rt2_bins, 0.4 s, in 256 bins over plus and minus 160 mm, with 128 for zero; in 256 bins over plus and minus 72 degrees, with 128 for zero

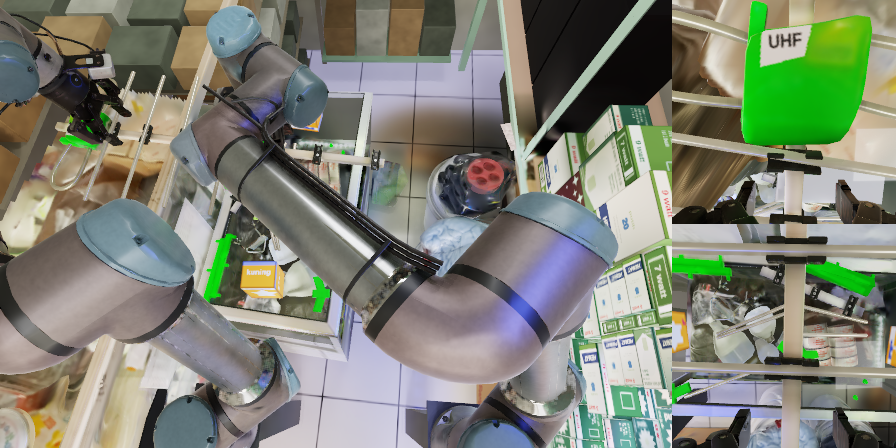R 553 142 273, 4 -7 -100, 100 -4 5, 66. L 571 495 302, 3 -24 -97, 100 -4 4, 67. Camera 79 -42 984, 39 8 -92, 7 -100 -6

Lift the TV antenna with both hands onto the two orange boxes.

0 128 128 125 128 128 128 200 128 127 124 128 128 128 199
